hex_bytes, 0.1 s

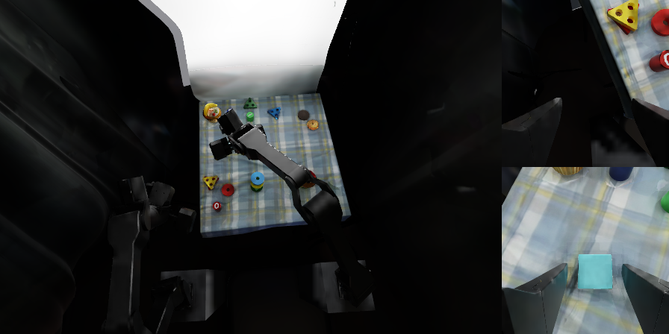R -63 835 437, -22 85 48, 92 0 40, 47. L -241 764 177, 12 91 39, 96 0 -29, 59. Camera 875, -1 93 38, 100 1 0

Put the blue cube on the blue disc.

7F3800826800800800724800800800800800800506
